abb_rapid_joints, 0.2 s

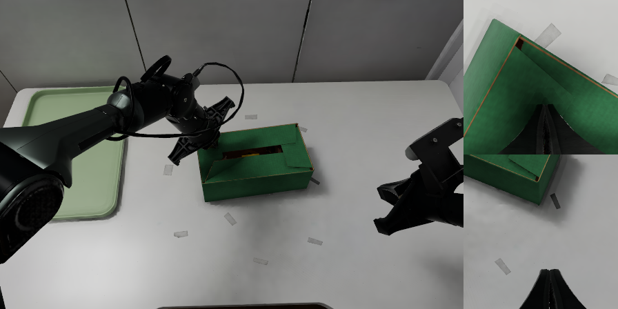R joints -2 53 -37 20 50 -41, 225 -252 213, 50 29 -81, 51 -86 1, 0. L joints -32 119 -89 -7 44 -70, 400 31 104, 23 -25 -94, 62 -71 34, 0. Camera -1 -2 698, 53 -1 -85, -2 -100 0
T_ROB_R: MoveAbsJ [-1.9,53.5,-37.0,20.3,49.6,-40.7], vmax, fine, tool0;
T_ROB_R: g_MoveTo 0.0;
T_ROB_L: MoveAbsJ [-32.0,119.3,-88.8,-6.9,44.2,-69.6], vmax, fine, tool0;
T_ROB_L: g_MoveTo 0.0;

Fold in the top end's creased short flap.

T_ROB_L: MoveAbsJ [-31.9,118.2,-90.6,-7.0,46.7,-69.8], vmax, fine, tool0;
